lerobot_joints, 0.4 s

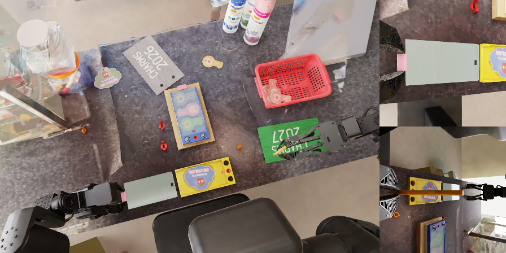R joints 64 -62 -52 -130 -43 0 72, 235 -229 123, -1 88 -48, 100 0 0, 6. L joints -110 109 -122 -149 17 35 -64, 233 256 25, 0 -42 -91, -100 1 0, 30. Camera 166 54 931, 25 -6 -97, -25 -97 0
{"right_j1.pos": 63.8, "right_j2.pos": -61.7, "right_j3.pos": -51.6, "right_j4.pos": -129.7, "right_j5.pos": -43.3, "right_j6.pos": 0.1, "right_j7.pos": 71.9, "right_grip.pos": 7, "left_j1.pos": -109.6, "left_j2.pos": 109.4, "left_j3.pos": -122.1, "left_j4.pos": -149.3, "left_j5.pos": 16.6, "left_j6.pos": 34.8, "left_j7.pos": -64.1, "left_grip.pos": 31}

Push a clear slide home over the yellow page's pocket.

{"right_j1.pos": 64.1, "right_j2.pos": -63.5, "right_j3.pos": -49.1, "right_j4.pos": -132.2, "right_j5.pos": -42.6, "right_j6.pos": 0.8, "right_j7.pos": 67.4, "right_grip.pos": 0, "left_j1.pos": -109.6, "left_j2.pos": 109.4, "left_j3.pos": -122.1, "left_j4.pos": -149.3, "left_j5.pos": 16.6, "left_j6.pos": 34.8, "left_j7.pos": -64.1, "left_grip.pos": 16}
